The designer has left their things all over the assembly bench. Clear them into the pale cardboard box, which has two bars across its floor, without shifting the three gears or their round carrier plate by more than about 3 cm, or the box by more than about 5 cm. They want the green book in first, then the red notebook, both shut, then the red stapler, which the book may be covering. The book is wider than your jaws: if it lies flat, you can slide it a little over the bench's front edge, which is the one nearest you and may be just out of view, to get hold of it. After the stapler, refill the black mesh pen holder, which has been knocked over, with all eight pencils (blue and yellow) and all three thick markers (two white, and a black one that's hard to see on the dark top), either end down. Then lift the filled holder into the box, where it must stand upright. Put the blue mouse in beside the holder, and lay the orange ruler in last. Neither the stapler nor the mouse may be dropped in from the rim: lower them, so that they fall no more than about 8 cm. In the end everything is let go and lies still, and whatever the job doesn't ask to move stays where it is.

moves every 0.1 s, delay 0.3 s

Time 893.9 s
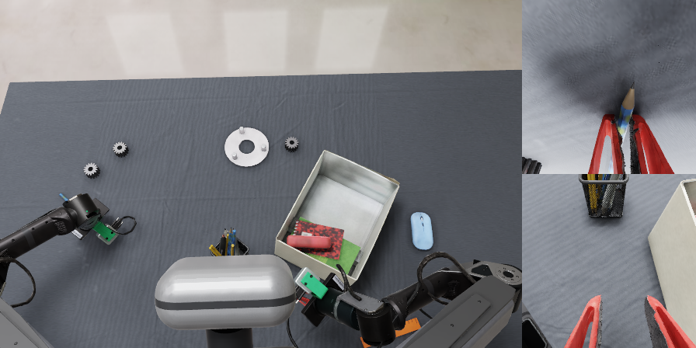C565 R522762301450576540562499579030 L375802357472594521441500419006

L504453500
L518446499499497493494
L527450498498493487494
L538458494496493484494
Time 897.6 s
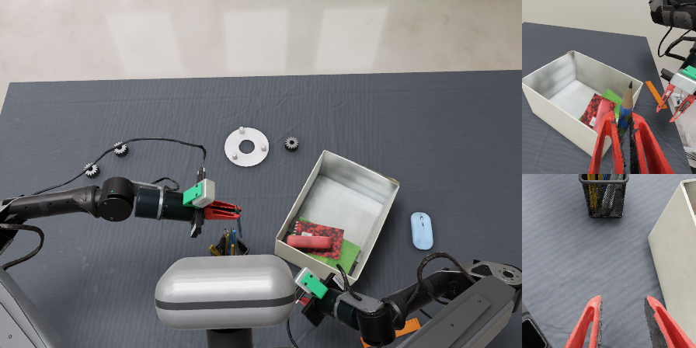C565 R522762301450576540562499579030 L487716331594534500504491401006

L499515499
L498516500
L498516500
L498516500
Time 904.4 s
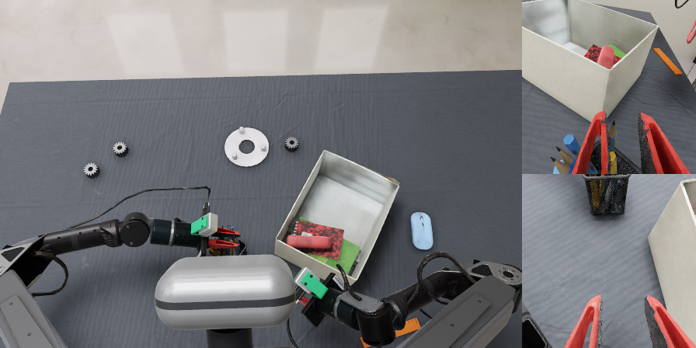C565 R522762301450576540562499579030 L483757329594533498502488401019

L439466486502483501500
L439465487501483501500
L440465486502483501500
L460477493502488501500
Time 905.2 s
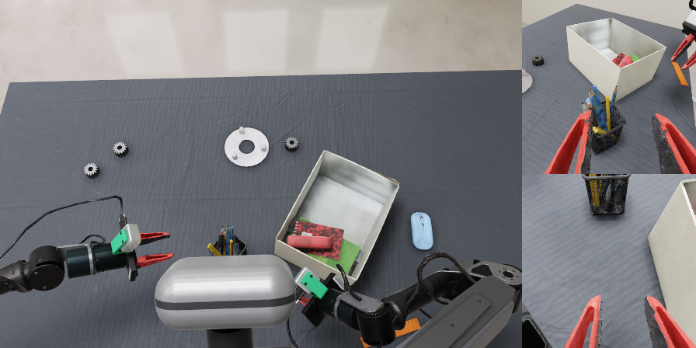C565 R522762301450576540562499579030 L449733319589534529534489407039

L500498499
hold
hold
hold
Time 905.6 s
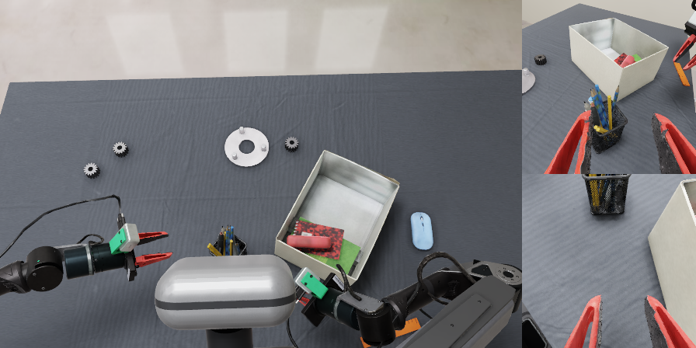C565 R522762301450576540562499579030 L449732319589534529534490407039

R488485515493504497540
R476470529487508494540
R463454545491506493540
R461453544490506493528
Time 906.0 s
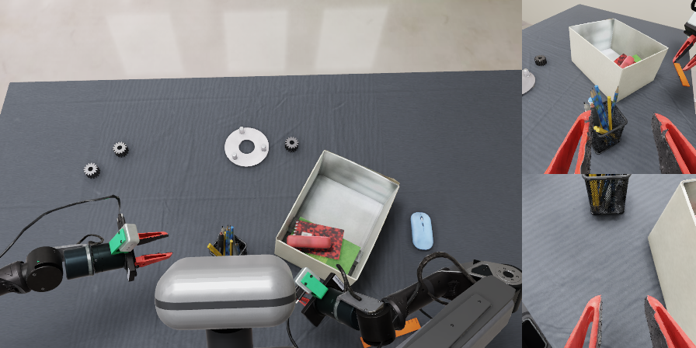C565 R522762300451579538564502577037 L449732319589534529535490407039

R463455542489508494516
R465458540487509494505
R466459539486510494500
R465458538486510494500
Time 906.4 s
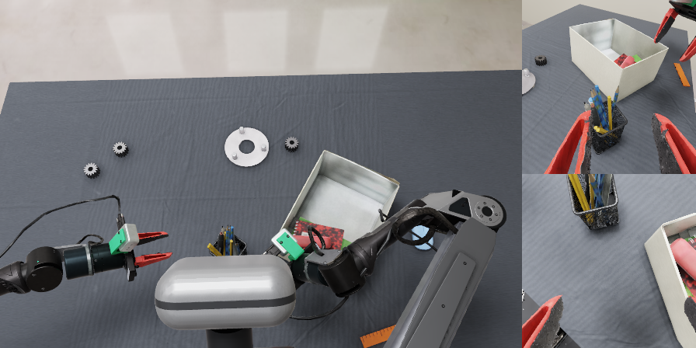C565 R511747314464589527573509567087 L448732319589534529535490407039

R465459537486510493500
R464459537486509494500
R465461537486509493500
R465461536485510493500
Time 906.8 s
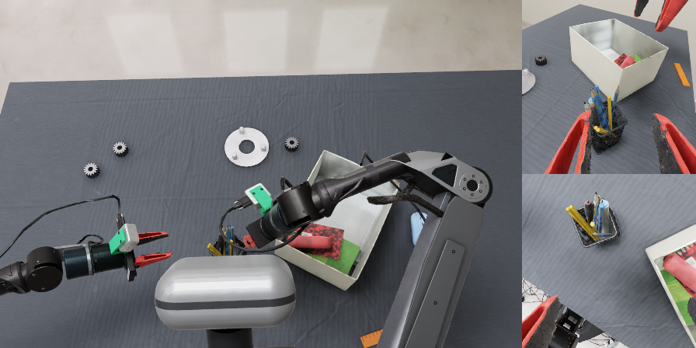C565 R499732328476596511583514553089 L448732319589534529535490407039

R476476521491506496500
R487492506498502499500
R498500498
hold
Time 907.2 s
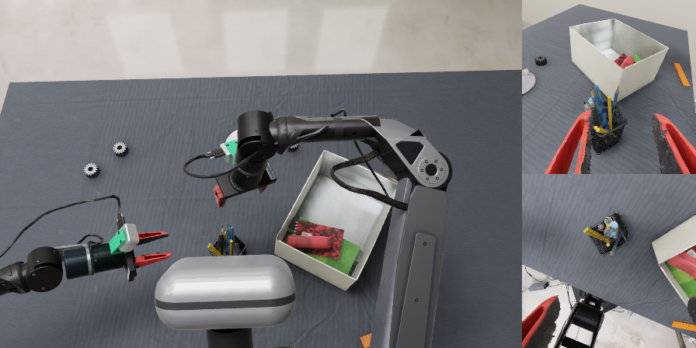C565 R487717342485599495591515539089 L448732319589534529535490407039

R499505500497502500500
R497520503489510502500
R495542506478520504500
R494564507468528504500
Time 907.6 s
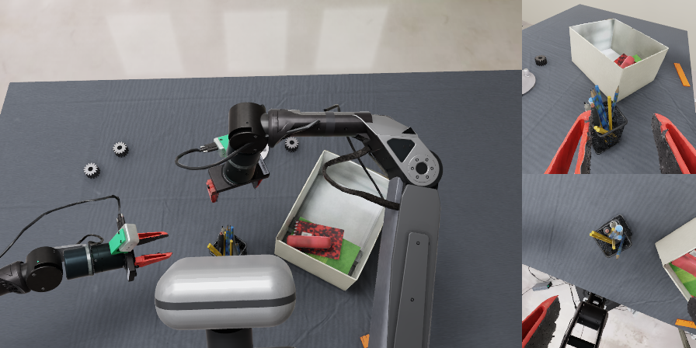C565 R485716342486599494591516538089 L448732319589534529535490407039

R495579505462533503500
R498587501460536501500
R501590496461535498500
R505584492465531496500
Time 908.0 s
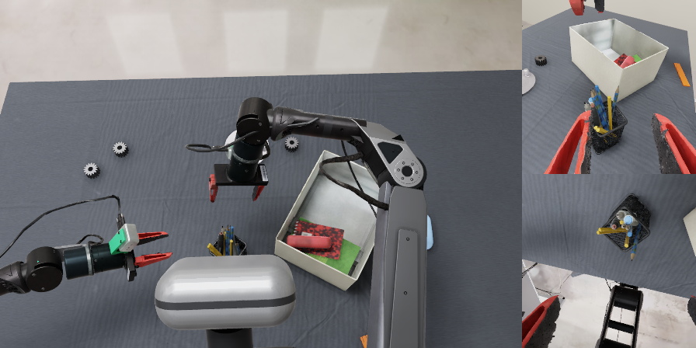C565 R483733344478592468597525504089 L448732319589534529535490407039

R505569489472525495500
R505544491482516496500
R502518497492507498500
R500503502498502500500
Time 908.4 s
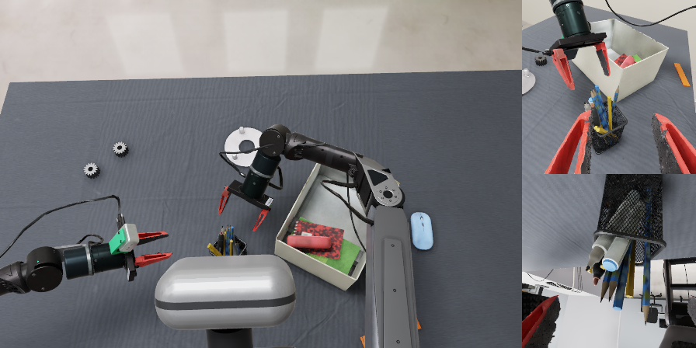C565 R484766342460570441587508452089 L448732319589534529535490407039

R500499502
hold
hold
hold
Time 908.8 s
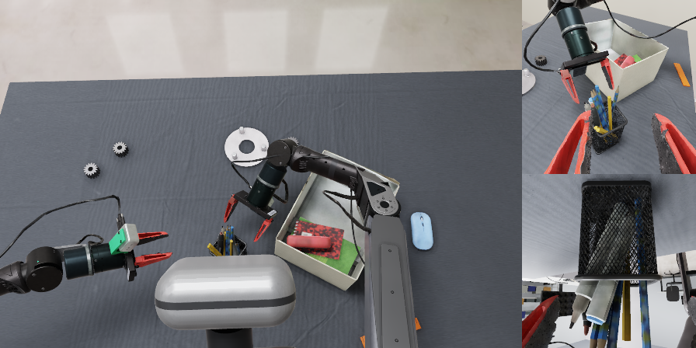C565 R485774340456564437582500443089 L448732319589534529535490407039

R497504498
R495509495
R495509495
R495510492
R493511491
R492512489
R492513489
